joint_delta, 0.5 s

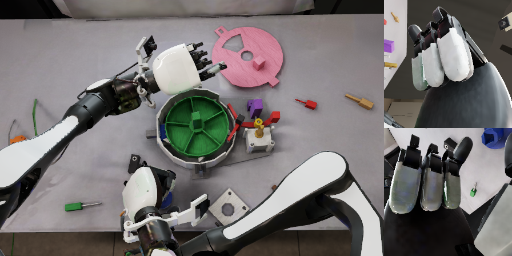R joints -27 -112 41 -91 -87 -3, 258 80 73, 4 -6 -100, -87 -49 0, 39, tips 32 102 74, 36 41 79, 25 72 2, 41 69 -11, 56 66 -23. L joints 35 -89 106 42 -69 48, 542 -4 136, 7 -64 -77, 8 -76 64, 74, tips 24 -124 76, 30 -27 86, 11 -76 7, 25 -76 -5, 41 -76 -18. Camera 149 -4 856, 33 4 -94, 1 -100 -3

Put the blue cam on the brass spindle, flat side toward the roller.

R486483514488497493506t500500500i500500500 L500500500500500500506i500500500
